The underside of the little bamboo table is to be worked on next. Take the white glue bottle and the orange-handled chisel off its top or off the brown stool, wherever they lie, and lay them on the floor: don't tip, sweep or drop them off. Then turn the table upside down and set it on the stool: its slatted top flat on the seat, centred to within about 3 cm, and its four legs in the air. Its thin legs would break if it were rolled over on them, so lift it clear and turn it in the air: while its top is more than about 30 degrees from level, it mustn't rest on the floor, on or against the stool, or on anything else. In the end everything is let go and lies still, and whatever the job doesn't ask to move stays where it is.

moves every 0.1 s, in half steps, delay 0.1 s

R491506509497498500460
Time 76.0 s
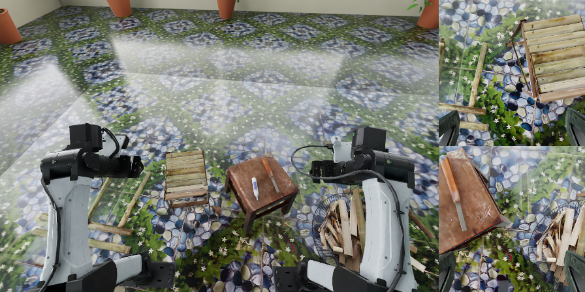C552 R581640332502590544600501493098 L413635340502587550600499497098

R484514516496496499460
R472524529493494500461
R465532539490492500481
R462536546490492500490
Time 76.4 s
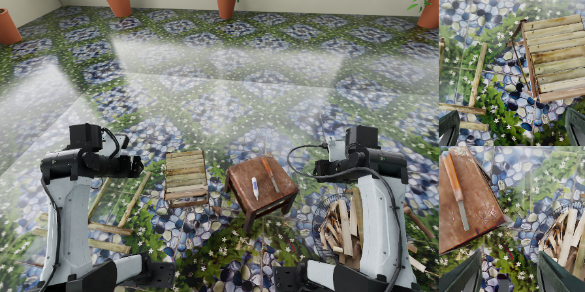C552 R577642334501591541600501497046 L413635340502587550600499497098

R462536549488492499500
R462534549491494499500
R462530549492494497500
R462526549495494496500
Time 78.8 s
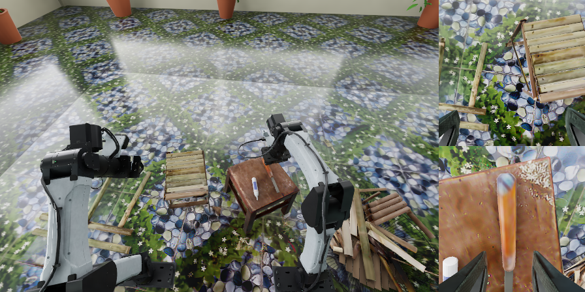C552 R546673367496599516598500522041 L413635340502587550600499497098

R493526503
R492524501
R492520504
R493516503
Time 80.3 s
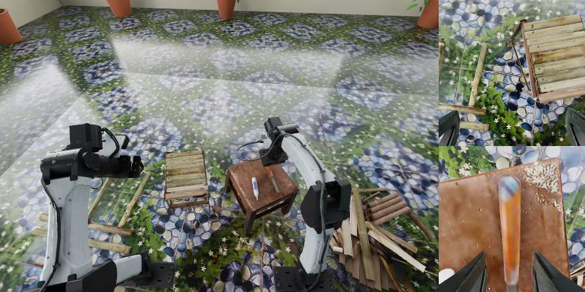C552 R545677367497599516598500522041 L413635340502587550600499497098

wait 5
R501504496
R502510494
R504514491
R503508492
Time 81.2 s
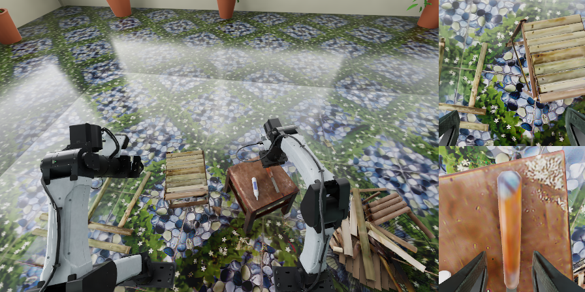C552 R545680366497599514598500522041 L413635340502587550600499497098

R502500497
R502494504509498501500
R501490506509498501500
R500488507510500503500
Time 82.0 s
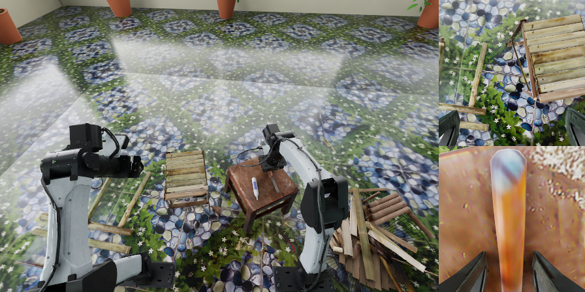C552 R545686365498599512598500522041 L413635340502587550600499497098

R500500500500500500500
hold
hold
hold
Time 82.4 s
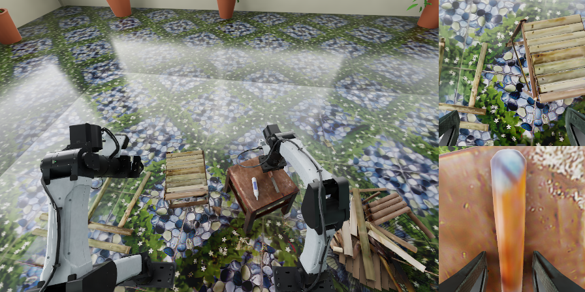C552 R545686365497599513598500522041 L413635340502587550600499497098

R500500500500500500467
R500500500500500500467
R500500500500500500484
R500500500500500500492
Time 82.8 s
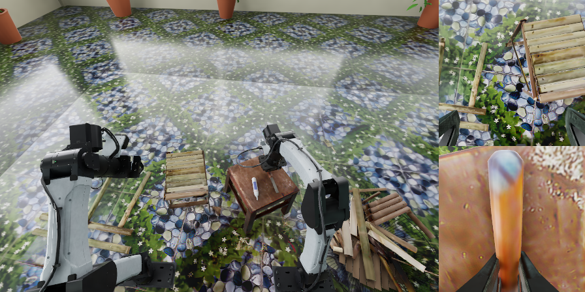C552 R545686365498599513598500522017 L413635340502587550600499497098

R500500500500500500492
R500500500500500500492
R500480500
R500460500
R500432500
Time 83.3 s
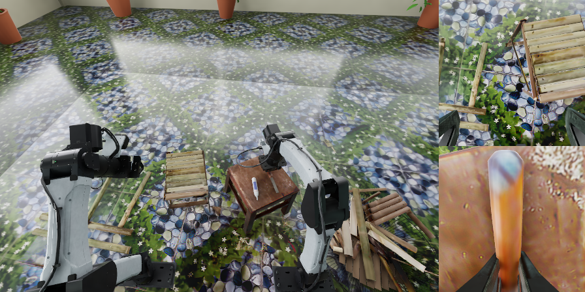C552 R545686365498599512598500522017 L413635340502587550600499497098

R499406502
R500424497
R501456491
R504488484
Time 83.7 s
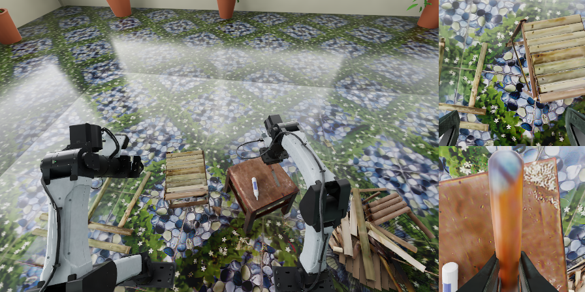C552 R545675367497599515598500522017 L413635340502587550600499497098

R503494490
R501492496
R500492500
R499492502
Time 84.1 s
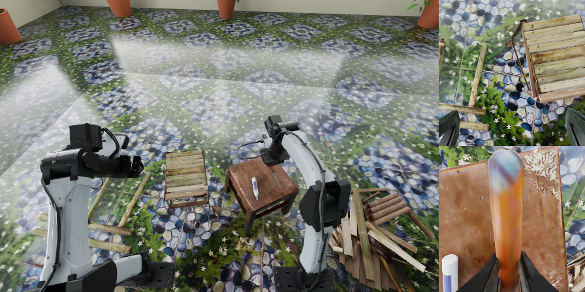C552 R545675365498599511598500522017 L413635340502587550600499497098

R499492502
R499492502
R499492502
R499492502
R499492502
R499492502
R499492502
R499492502
R499492502
R500494503
R500492503
R502494501
R502494501
R502494501
R502496501
hold
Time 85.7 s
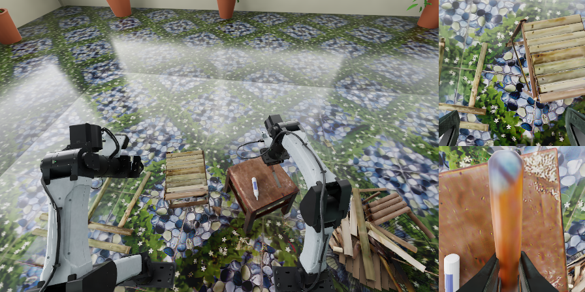C552 R545674365498599512598500522017 L413635340502587550600499497098

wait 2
R515500506498498499490
R528500513497496498490
R546502518494494495490
R565514520489492495490
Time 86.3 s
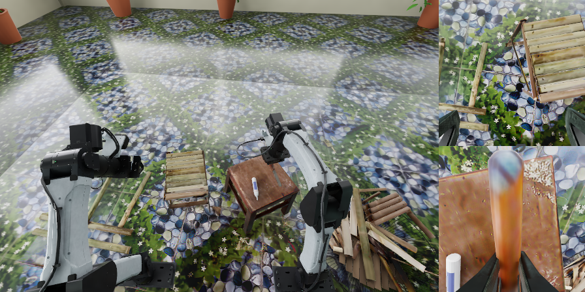C552 R546671366497599515597499522017 L413635340502587550600499497098

R574534517483490493490
R576548511479488492490
R573552508477486494490
R570550509482484494490
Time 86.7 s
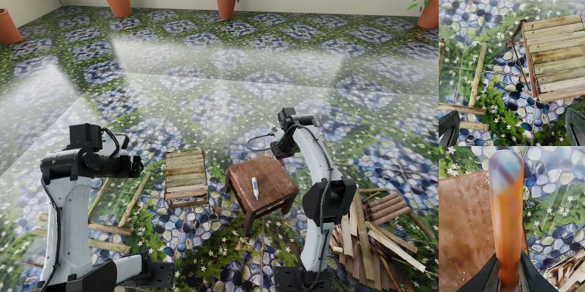C552 R556669370499599516597497523017 L413635340502587550600499497098

R567556509484484496490
R566562508484486496490
R559570513485488497490
R557578516487488498490
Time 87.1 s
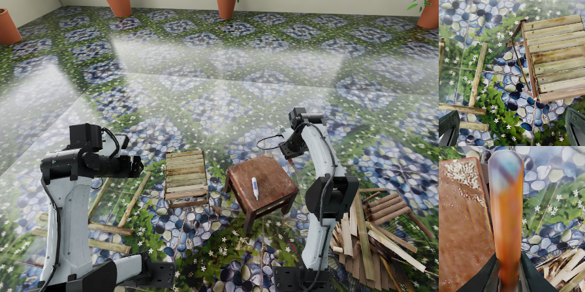C552 R567673372501599512596496528017 L413635340502587550600499497098

R550584519488490499490
R547592517489492502490
R541604512488496503490
R536612509486498505490
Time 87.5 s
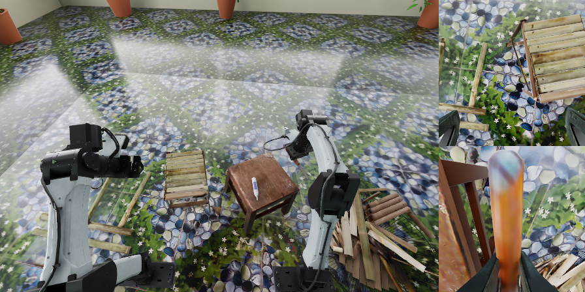C552 R575680376502599511595495530017 L413635340502587550600499497098

R530614509486498505490
R527612510489498505490
R524612508491500506490
R522614504491502509490
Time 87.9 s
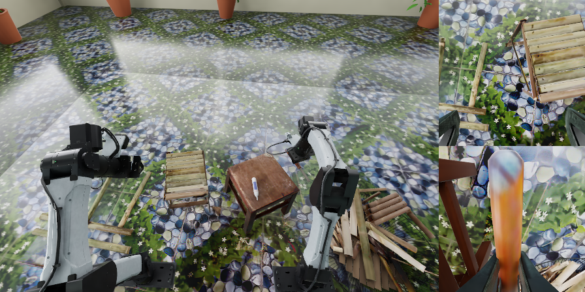C552 R581691377502600510595495530017 L413635340502587550600499497098

R520614502491502509490
R520616502493502510490
R520616500494502508490
R521616498494502508490
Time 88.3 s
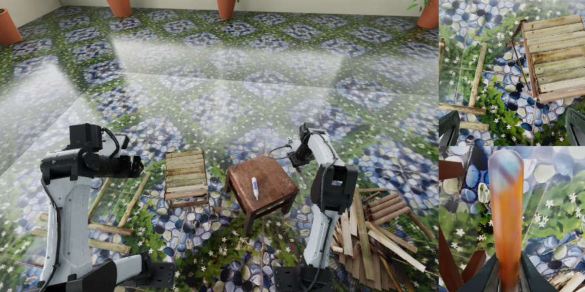C552 R584702379501600510596496527017 L413635340502587550600499497098

R521614498496504509490
R521614498496504509490
R521616495496502509490
R519616494497502508490
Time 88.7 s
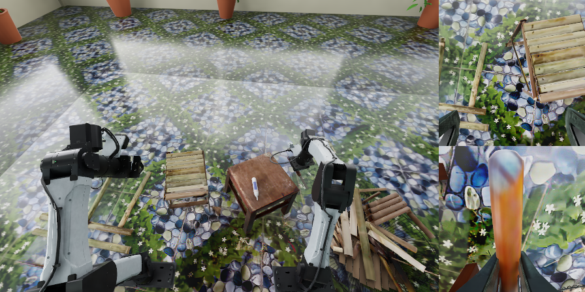C552 R589713380500599512597497524017 L413635340502587550600499497098

R515618493497500508490
R513618492497500508490
R509618491497500508490
R508620486495500506490
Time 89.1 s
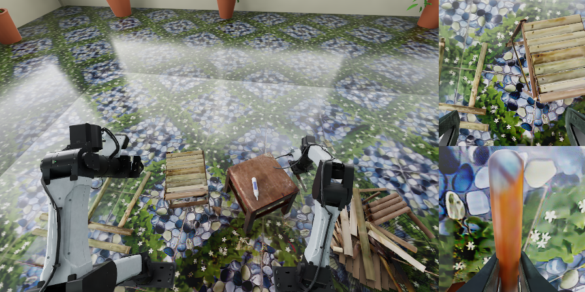C552 R592724382500599514597496522017 L413635340502587550600499497098

R504618484494500508490
R501618481494498508490
R499610477494498508490
R497602473493498507490
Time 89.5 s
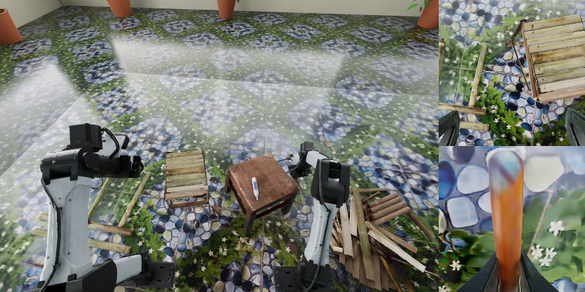C552 R593734383500599516598496521017 L413635340502587550600499497098

R494588474493498507490
R493578473493498507490
R492566470490498507524
R492562467490498507524
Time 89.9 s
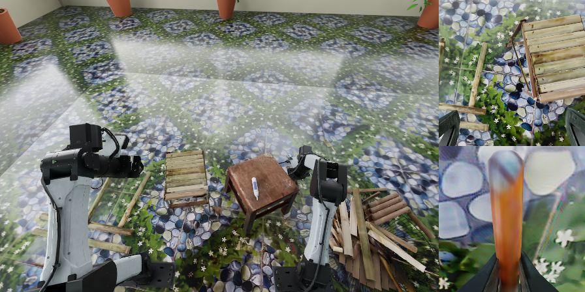C552 R594741383501599517598496521019 L413635340502587550600499497098

R492556467489498509518
R491554464487498508500
R491522464486498509500
R492492467486498509500
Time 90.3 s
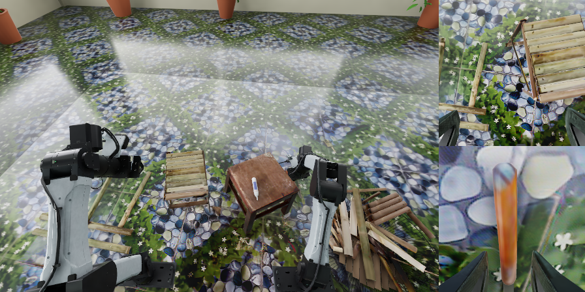C552 R594742384501598518598495521040 L413635340502587550600499497098

R489446467486498509500
R490398476490500507500
R486356482495500506500
R481342482497502508500
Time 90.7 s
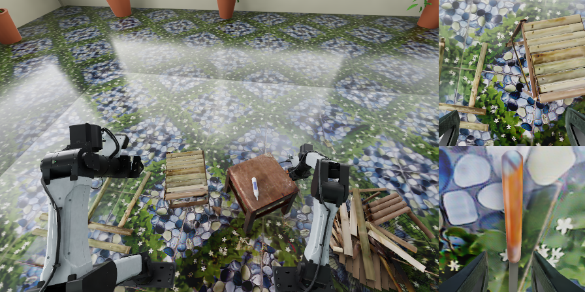C552 R593733381499599514598498522040 L413635340502587550600499497098

R469352468491504509500
R458372452487506511500
R443388439482508512500
R428392436482508512500
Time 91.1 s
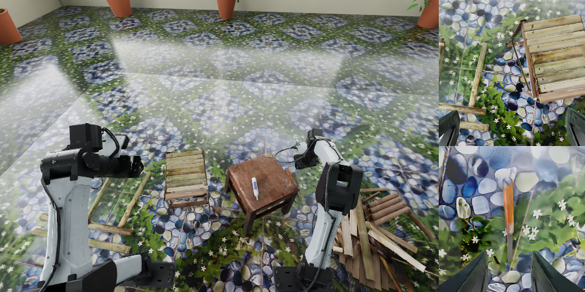C552 R592706382500598519598496519040 L413635340502587550600500497098

R420390437485508511500
R419388434487508511500
R414396428486508509500
R409402425487510508500
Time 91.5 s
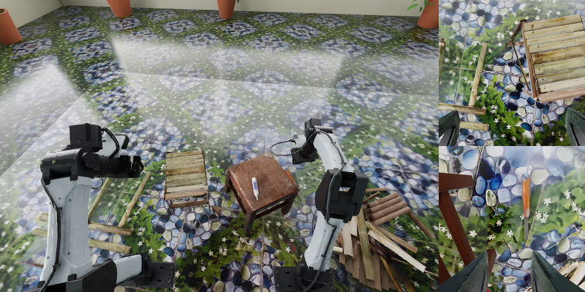C552 R581686376499598518598498517040 L413635340502587550600500497098

R412428427485508507500
R423450430485508507500
R434474438485510504500
R440488442486510502500
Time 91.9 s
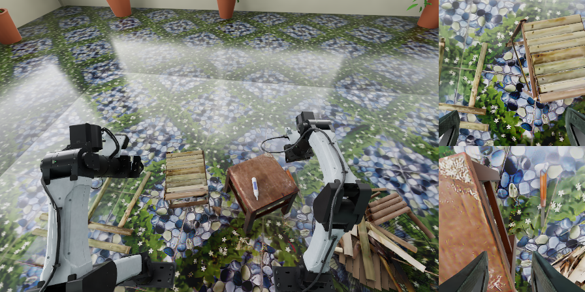C552 R568671368497598518599500516040 L413635340502587550600500497098

R439500444484508501500
R439508444484508498500
R440516447484508498500
R440520447484508498500
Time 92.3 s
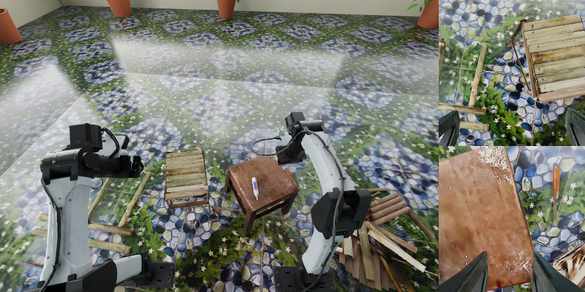C552 R557668362496599517599501515040 L413635340502587550600500497098

R441522448485508497500
R443522449487510498500
R442520451488510496500
R443518452488510496500
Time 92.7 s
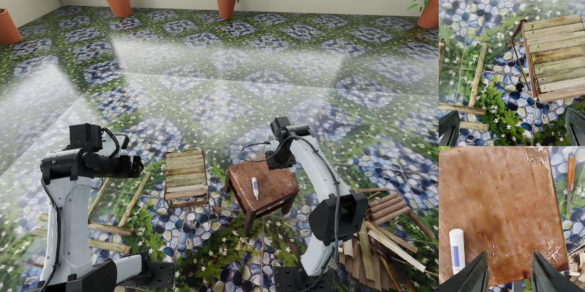C552 R546668356497599514599501514040 L413635340502587550600500497098

R444518455488510496500
R446522451486508495500
R469522461486508495500
R475528462486508495500
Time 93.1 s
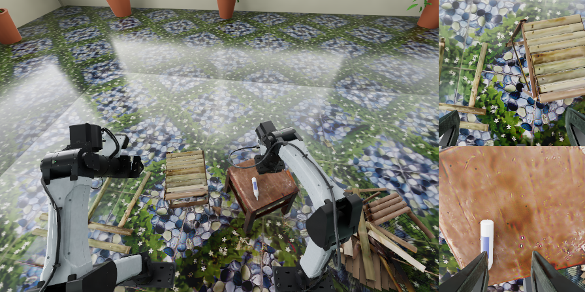C552 R535668351497599513599501512040 L413635340502587550600500497098

R480532466487508493500
R477534466489508495500
R480528473491504496500
R490530480492504497500
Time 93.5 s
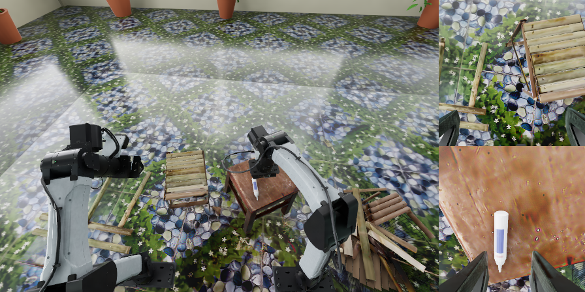C552 R531670347499600510599500510040 L413635340502587550600500497098

R498532486494504495500
R499536484494504495500
R498534486494502495500
R497532488495502496500
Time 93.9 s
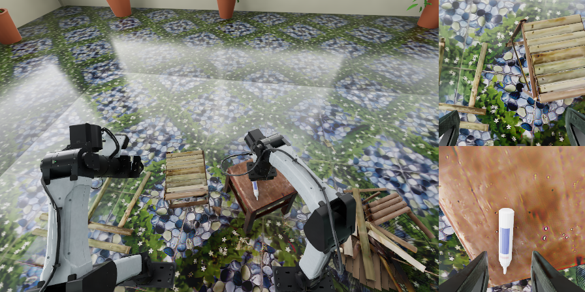C552 R529673346499600509600500509040 L413635340502587550600500497098

R498532489
R498532489
R500526490
R501520491
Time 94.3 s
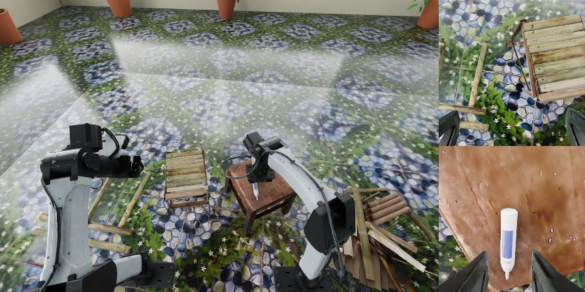C552 R529676345499600509600500509040 L413635340502587550600500497098

R501518491495500496500
R503518490494500495500
R504518488494500495500
R504518488494500495500
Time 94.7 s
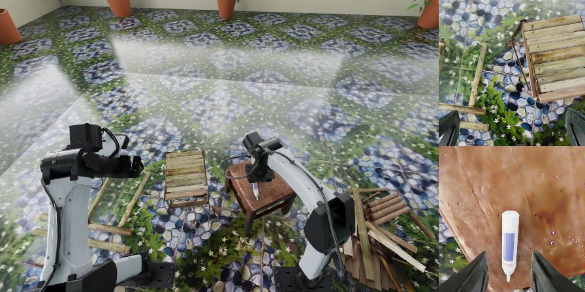C552 R528676346499600510600500508040 L413635340502587550600500497098

R504516488494500495500
R503510492
R502506497
R502506497
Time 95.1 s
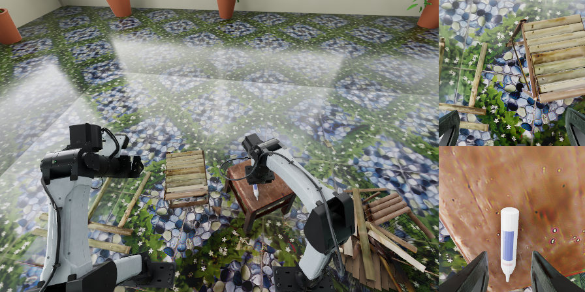C552 R529677344500600508600499509040 L413635340502587550600500497098

R502506497
R502506497
R501506498
R501506498
R500504500
R500504500
R500504500
R500504500
R500504500
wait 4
R500506500500504500500
R498512499
R498518499500508500500
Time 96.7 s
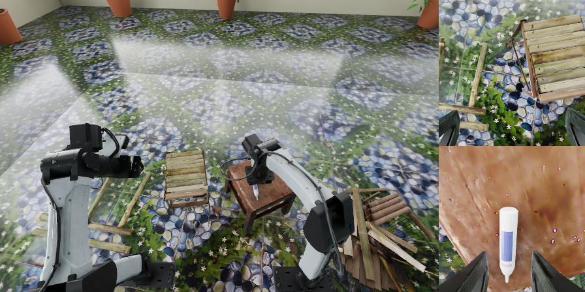C552 R529678344501600507600499508040 L413635340502587550600500497098

R497518500502508501500
R494510505503506502500
R494508508505504504500
R493508510505502504500
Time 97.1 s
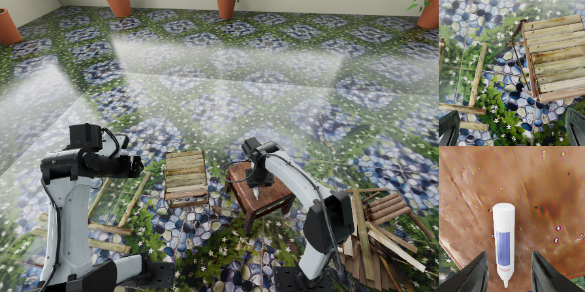C552 R529681343502600505600498505040 L413635340502587550600500497098

R494514508
R494514508
R494516508
R494516508
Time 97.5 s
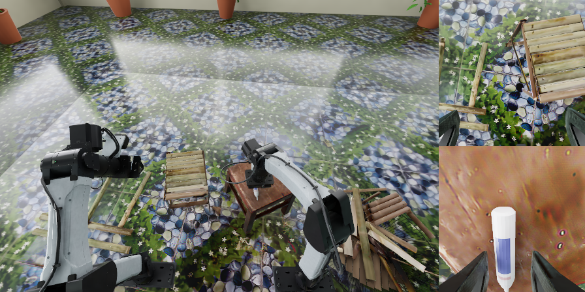C552 R529684343502600505600498504040 L413635340502587550600500497098

R494516508
R493514510
R493508510506500502500
R500500500500500500500
